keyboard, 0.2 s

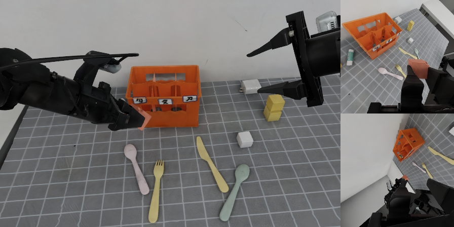R 145 271 335, -75 54 37, 28 77 -57, 57. L -88 360 314, 64 72 26, 65 -32 -69, 28. Camera 568, -3 74 67, 100 4 0

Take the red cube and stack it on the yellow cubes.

R> a10 r30 s22 k4 e4 j12 z5 L> d38 r32 w5 l8 x7
